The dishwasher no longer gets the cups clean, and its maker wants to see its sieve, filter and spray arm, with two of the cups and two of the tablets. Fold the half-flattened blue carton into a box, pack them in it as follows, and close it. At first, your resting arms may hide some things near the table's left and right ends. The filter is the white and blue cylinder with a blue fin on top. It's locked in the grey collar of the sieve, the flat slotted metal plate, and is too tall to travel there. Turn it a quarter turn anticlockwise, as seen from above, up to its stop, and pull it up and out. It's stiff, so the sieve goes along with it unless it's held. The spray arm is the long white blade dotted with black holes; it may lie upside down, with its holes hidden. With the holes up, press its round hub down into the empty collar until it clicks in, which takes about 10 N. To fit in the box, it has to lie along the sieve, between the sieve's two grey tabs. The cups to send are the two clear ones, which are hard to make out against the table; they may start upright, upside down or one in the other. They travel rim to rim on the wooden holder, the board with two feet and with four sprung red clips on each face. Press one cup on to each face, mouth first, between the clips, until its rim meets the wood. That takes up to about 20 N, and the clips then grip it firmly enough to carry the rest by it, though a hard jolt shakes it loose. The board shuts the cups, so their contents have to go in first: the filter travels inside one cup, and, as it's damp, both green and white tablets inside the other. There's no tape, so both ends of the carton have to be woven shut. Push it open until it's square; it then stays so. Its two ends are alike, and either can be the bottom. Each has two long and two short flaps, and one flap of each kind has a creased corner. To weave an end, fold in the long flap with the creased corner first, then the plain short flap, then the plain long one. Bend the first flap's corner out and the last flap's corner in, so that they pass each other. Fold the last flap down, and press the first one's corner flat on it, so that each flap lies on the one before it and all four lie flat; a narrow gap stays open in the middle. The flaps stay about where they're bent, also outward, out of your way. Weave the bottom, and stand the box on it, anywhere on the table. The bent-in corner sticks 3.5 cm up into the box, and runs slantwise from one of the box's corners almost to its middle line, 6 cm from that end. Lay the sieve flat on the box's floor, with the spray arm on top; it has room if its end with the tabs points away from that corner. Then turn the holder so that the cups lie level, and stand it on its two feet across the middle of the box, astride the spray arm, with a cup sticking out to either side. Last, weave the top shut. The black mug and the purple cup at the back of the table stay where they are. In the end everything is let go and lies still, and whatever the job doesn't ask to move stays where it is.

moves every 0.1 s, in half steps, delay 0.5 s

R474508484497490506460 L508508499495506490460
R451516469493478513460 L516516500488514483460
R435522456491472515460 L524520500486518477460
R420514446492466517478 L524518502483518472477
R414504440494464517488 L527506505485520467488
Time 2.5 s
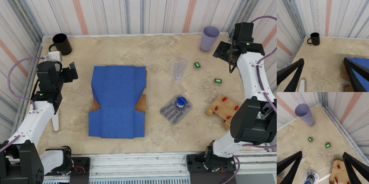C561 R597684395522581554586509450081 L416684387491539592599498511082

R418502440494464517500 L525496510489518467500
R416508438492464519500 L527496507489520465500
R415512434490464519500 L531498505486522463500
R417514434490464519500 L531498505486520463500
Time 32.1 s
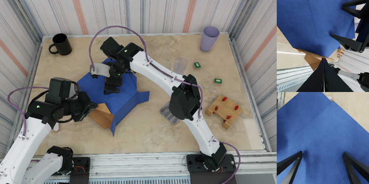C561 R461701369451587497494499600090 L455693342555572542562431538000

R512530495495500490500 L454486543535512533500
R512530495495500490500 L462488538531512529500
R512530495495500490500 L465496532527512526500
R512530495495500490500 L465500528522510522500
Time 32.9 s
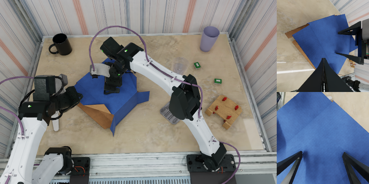C561 R461701369451587497494499600090 L439691353538570560579442518000

R512530495495500490500 L493502515509504507500
R512530495495500490500 L497504514507504505500
R512530495495500490500 L499508514507504505500
R512530495495500490500 L501506514506502503500
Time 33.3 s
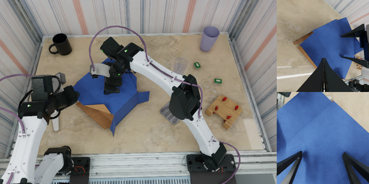C561 R461701369451587497494499600090 L436693355534570563583447514000

R512530495495500490500 L501500512506502503500
R512530495495500490500 L499494510506502503500
R512530495495500490500 L501492508506502503500
R512530495495500490500 L501492506506502503500
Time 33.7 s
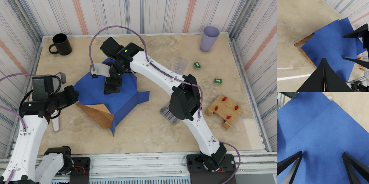C561 R461701369451587497494499600090 L435695356533570563584448514000

R512530495495500490500 L503492506506504501500
R512530495495500490500 L503494506
R512530495495500490500 L502496504
R512530495495500490500
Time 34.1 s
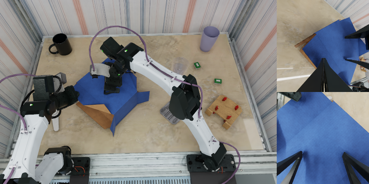C561 R461701369451587497494499600090 L435696357533570563585448514000

R512530495495500490500
R512530495495500490500
R512530495495500490500
R512530495495500490500
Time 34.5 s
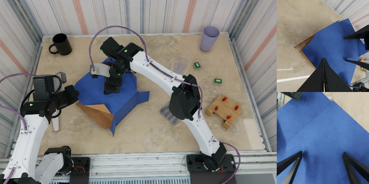C561 R461701369451587497494499600090 L435695358532569564585449512000

R512530495495500490500
R512530495495500490500 L500514496
R512530495495500490500 L497526494504500500500
R512530495495500490500 L496538496
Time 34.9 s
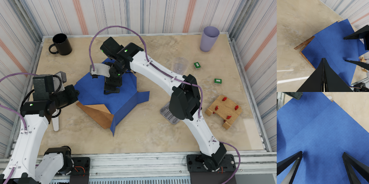C561 R461701369451587497494499600090 L435695358532569565585449511000

R512530495495500490500 L498538500508500499500
R512530495495500490500 L499534506506500499500
R512530495495500490500 L501532508
R512530495495500490500 L503526512
R512530495495500490500 L506528516
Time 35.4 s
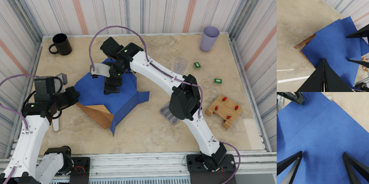C561 R461701369451587497494499600090 L435700357533569564586450511000

R512530495495500490500 L510526519502496500500
R512530495495500490500 L512524521
R512530495495500490500 L514522523500494500500
R512530495495500490500 L513520525500492498500
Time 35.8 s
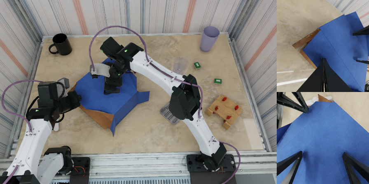C561 R461701369451587497494499600090 L435705358533568566586449509000

R512530495495500490500 L517516530500490498500
R512530495495500490500 L519514532500490498500
R512530495495500490500 L516510521498492496500
R512530495495500490500 L509504509495492494500
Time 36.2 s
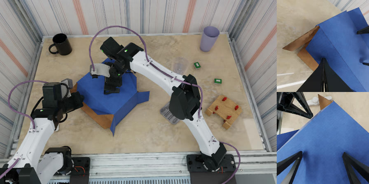C561 R461701369451587497494500600090 L437709360533568566586450507000

R512530495495500490500 L503496506499494494500
R512530495495500490500 L503494506499494494500
R512530495495500490500 L495498488497496494500
R512530495495500490500 L487502469493498493500
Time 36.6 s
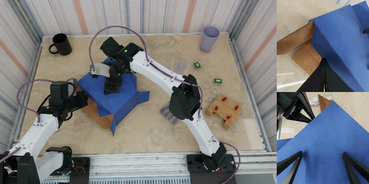C561 R461701369451587497494500600090 L440714363532570564587452509000

R512530495495500490500 L478502456493500491500
R512530495495500490500 L469502449491500491500
R512530495495500490500 L469506451489500489500
R512530495495500490500 L471510455486502485500
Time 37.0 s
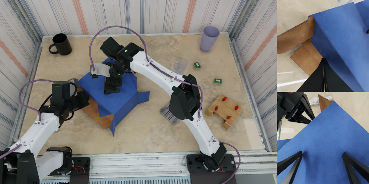C561 R461701369451587497494500600090 L440714362532570564586451510000

R512530495495500490500 L468514465482500478500
R512530495495500490500 L465516473479498472500
R512530495495500490500 L458518482474494464500
R512530495495500490500 L451512491474490460500
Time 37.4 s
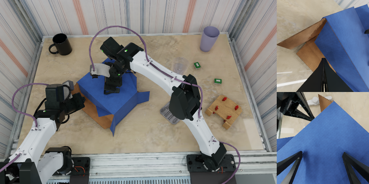C561 R461701369451587497494500600090 L434713358533568565584448513000

R512530495495500490500 L449500511476486460500
R512530495495500490500 L450496523480486464500
R512530495495500490500 L459496534480486464500
R512530495495500490500 L465500536478484462500
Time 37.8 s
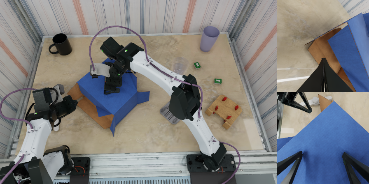C561 R461701369451587497494500600090 L424717355536571561576440525000

R512530495495500490500 L482496524483488470500
R512530495495500490500 L490494517483488474500
R512530495495500490500 L493494515483486474500
R512530495495500490500 L498494522484486476500
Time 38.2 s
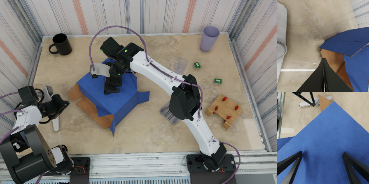C561 R461701369451587497494500600090 L414720360541572557563433539000

R512530495495500490500 L502494522486486479500
R512530495495500490500 L508490517490490483500
R512530495495500490500 L512490517493492487500
R512530495495500490500 L514490521495494488500
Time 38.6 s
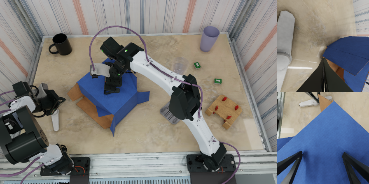C561 R461701369451587497494500600090 L411721364544571555557431545000

R512530495495500490500 L516488521495496488500
R512530495495500490500 L514490521495496490500
R512530495495500490500 L514490521495496490500
R512530495495500490500 L512490519495494492500
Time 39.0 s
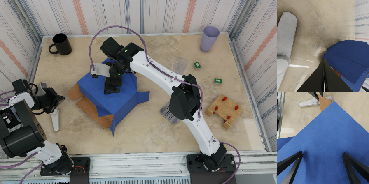C561 R461701369451587497494500600090 L411722366545572554552430550000

R512530495495500490500 L506490516495494492500
R512530495495500490500 L501490512495494494500
R512530495495500490500 L499492510495494494500
R512530495495500490500 L499492508495496494500
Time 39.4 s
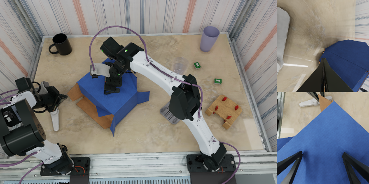C561 R461701369451587497494500600090 L414722368546571553551430550000

R512530495495500490500 L499492508495496494500
R512530495495500490500 L499494506495496494500
R512530495495500490500 L502498500495498494500
R512530495495500490500 L505502493496500496500
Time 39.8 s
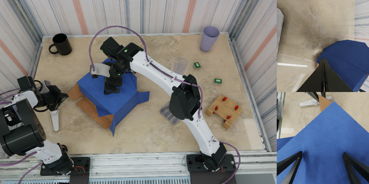C561 R461701369451587497494500600090 L415722368546571553550429550000

R512530495495500490500 L505502491
R512530495495500490500 L505502493
R512530495495500490500 L504500496
R512530495495500490500 L504500498
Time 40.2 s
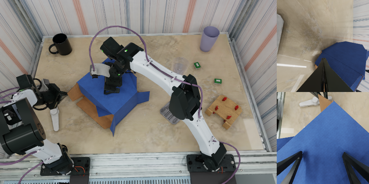C561 R461701369451587497494500600090 L414720371546570554548429551000

R512530495495500490500
R512530495495500490500
R512530495495500490500
R512530495495500490500
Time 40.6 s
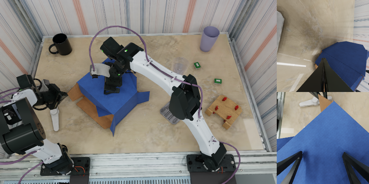C561 R461701369451587497494500600090 L414721370547571553548429552000

R512530495495500490500 L512496501
R512530495495500490500 L522494502502500502500
R512530495495500490500 L535494490
R512530495495500490500 L538494480
R512530495495500490500 L542496478505494506500
R512530495495500490500 L547496483507492507500
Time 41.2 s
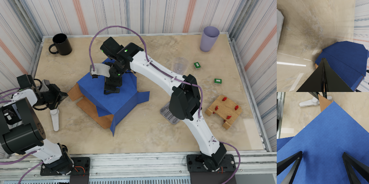C561 R461701369451587497494500600090 L415721370547571553548429552000

R512530495495500490500 L546498497507492507500
R512530495495500490500 L543498506507490507500
R512530495495500490500 L540496520507490505500
R512530495495500490500 L539496526509488505500
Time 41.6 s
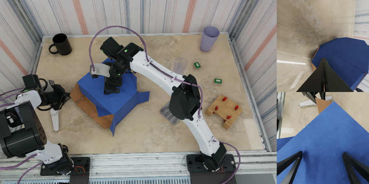C561 R461701369451587497494500600090 L422720367550571551548429552000

R512530495495500490500 L524496520506490501500
R512530495495500490500 L511496509504492500500
R512530495495500490500 L489496491504494498500
R512530495495500490500 L481498474504498498500
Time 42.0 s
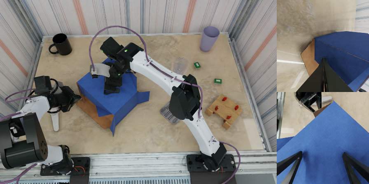C561 R461701369451587497494500600090 L432720366549572550549430552000

R512530495495500490500 L474500456504500498500
R512530495495500490500 L472506444504504498500
R512530495495500490500 L479520432504514500500
R512530495495500490500 L489530425506522499500
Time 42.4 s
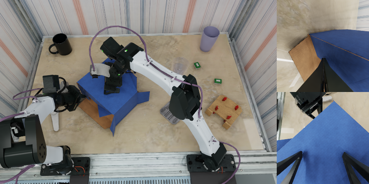C561 R461701369451587497494500600090 L436721367548572549548431555000

R512530495495500490500 L492536422506524499500
R512530495495500490500 L497536426508526501500
R512530495495500490500 L504536441510528503500
R512530495495500490500 L511538453513530507500
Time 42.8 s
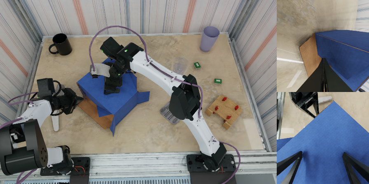C561 R461701369451587497494500600090 L432721361550571550545430555000

R512530495495500490500 L520542460513530505500
R512530495495500490500 L521544466511526505500
R512530495495500490500 L516534476511520505500
R512530495495500490500 L511524493513514505500
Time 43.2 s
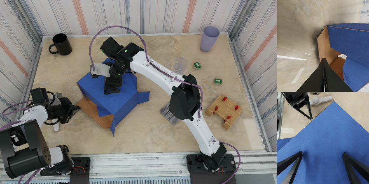C561 R461701369451587497494500600090 L430726352555570546549429550000

R512530495495500490500 L510520503513510505500
R512530495495500490500 L510518501511508505500
R512530495495500490500 L510518503508506503500
R512530495495500490500 L509516505508504503500
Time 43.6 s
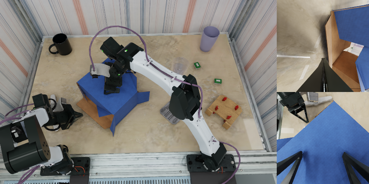C561 R461701369451587497494500600090 L433732346559570540555429543000

R512530495495500490500 L507516505506502501500
R512530495495500490500 L510516501502500500500
R512530495495500490500 L512518497498498498500
R512530495495500490500 L514518495
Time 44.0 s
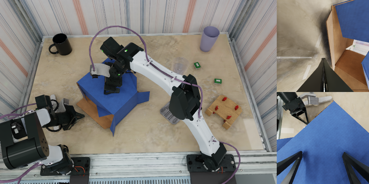C561 R461701369451587497494500600090 L434733347560570540558428539000

R512530495495500490500 L507516493
R512530495495500490500 L501512494
R512530495495500490500 L499510494
R512530495495500490500 L499510494
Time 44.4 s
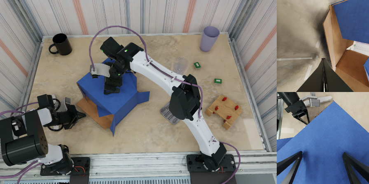C561 R461701369451587497494500600090 L435734348560569540559428536000

R512530495495500490500 L499512494
R512530495495500490500 L499510494
R512530495495500490500 L498506498
R512530495495500490500
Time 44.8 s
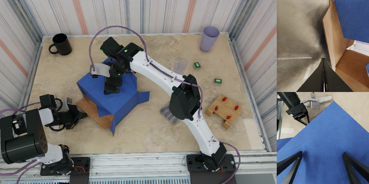C561 R461701369451587497494500600090 L436735348561569539558428537000

R512530495495500490500
R512530495495500490500
R512530495495500490500
R512530495495500490500
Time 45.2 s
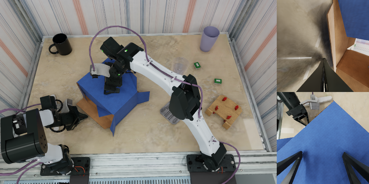C561 R461701369451587497494500600090 L437736347561569539558427538000

R512530495495500490500
R512530495495500490500 L505496510
R512530495495500490500 L512490519500500504500
R512530495495500490500 L518480522498500502500
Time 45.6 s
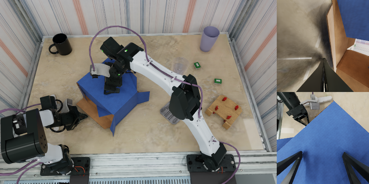C561 R461701369451587497494500600090 L436736348561569540558427537000

R512530495495500490500 L518466524498498500500
R512530495495500490500 L518450540
R512530495495500490500 L521440550504496502500
R512530495495500490500 L528438562508498503500
R512530495495500490500 L531440571512496503500
R512530495495500490500 L523454552510496499500
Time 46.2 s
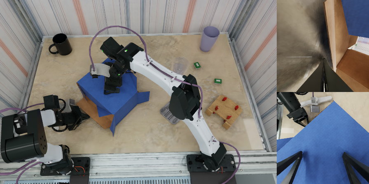C561 R461701369451587497494500600090 L440736348561570537558429539000

R512530495495500490500 L514462537508496497500
R512530495495500490500 L499468514508498495500
R512530495495500490500 L494468501508502495500
R512530495495500490500 L497464490508504495500
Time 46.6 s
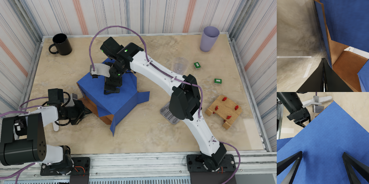C561 R461701369451587497494500600090 L444731354559572536560430540000

R512530495495500490500 L504462480508508495500
R512530495495500490500 L520462454504512496500
R512530497495500490500 L531462431499516494500
R512530495495500490500 L533470428495516494500
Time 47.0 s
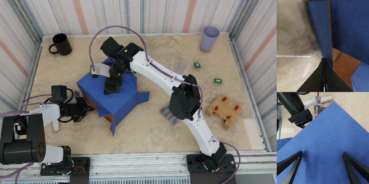C561 R461701369451587497494500600090 L445730354559572536558431542000

R512530495495500490500 L538470420493518495500
R512530495495500490500 L542470413493518495500
R512530495495500490500 L535476424493514495500
R512530495495500490500 L533474422493514495500
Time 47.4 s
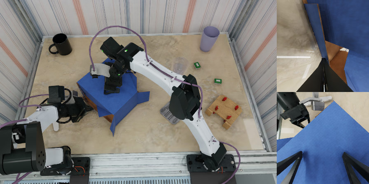C561 R461701369451587497494500600090 L445725351559571539558429540000

R512530495495500490500 L534476418489512495500
R512530495495500490500 L529480429489510495500
R512530495495500490500 L529478425492508499500
R512530495495500490500 L526478421490508501500
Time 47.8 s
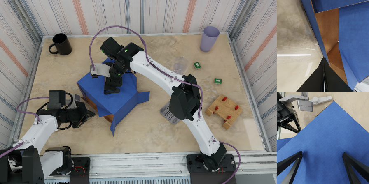C561 R461701369451587497494500600090 L450720341563570535561428533000

R512530495495500490500 L523484427490506503500
R512530495495500490500 L521474430496502504500
R512530495495500490500 L523470429499500506500
R512530497495500490500 L528462441502500502500
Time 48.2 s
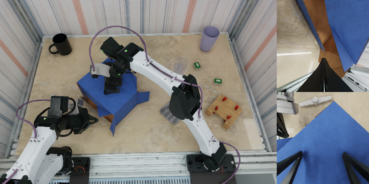C561 R461701369451587497494500600090 L455715333566568532562427528000

R512530495495500490500 L525454465504494496500
R512530495495500490500 L524456496503488494500
R512530495495500490500 L527452509505490489500
R512530495495500490500 L532450523509492487500
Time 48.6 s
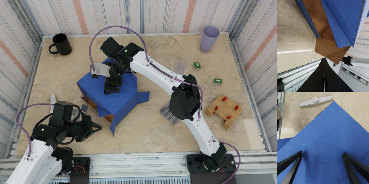C561 R461701369451587497494500600090 L462711318569568524565427519000

R512530495495500490500 L536450535511494485500
R512530495495500490500 L529452533513496487500
R512530495495500490500 L527454533515496486500
R512530495495500490500 L527452531515498486500
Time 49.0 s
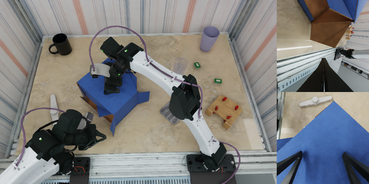C561 R461701369451587497494500600090 L466710312570569520566427520000

R512530495495500490500 L527454533515498488500
R512530495495500490500 L525456530513500489500
R512530495495500490500 L523458528513500491500
R512530495495500490500 L523460528513500491500
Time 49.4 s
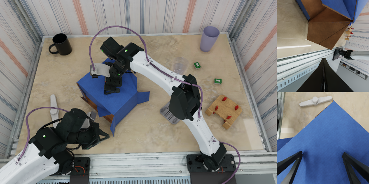C561 R461701369451587497494500600090 L469709315570568521564427523000

R512530495495500490500 L525462530511498493500
R512530495495500490500 L521462528513498493500
R512530495495500490500 L518458524513498491500
R512530495495500490500 L516454521515500488500
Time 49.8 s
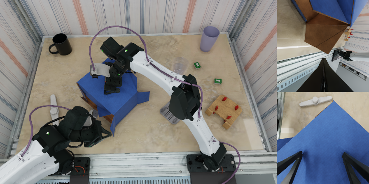C561 R461701369451587497494500600090 L470709317570568520564427523000

R512530495495500490500 L514456519515500488500
R512530495495500490500 L514458519515500490500
R512530495495500490500 L514458519515498490500
R512530495495500490500 L512464517513498491500
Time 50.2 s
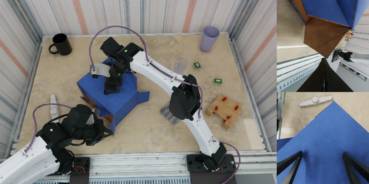C561 R461701369451587497494500600090 L472710318569570519565428524000

R512530495495500490500 L507476509509500493500
R512530495495500490500 L502488504
R512530495495500490500 L500494502
R512530495495500490500
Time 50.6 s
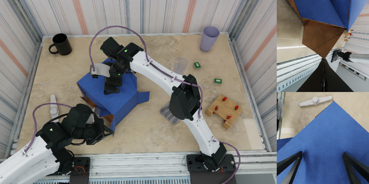C561 R461701369451587497494500600090 L473706319571567522563426522000

R512530495495500490500
R512530495495500490500
R512530495495500490500
R512530495495500490500 L496504504498504498500
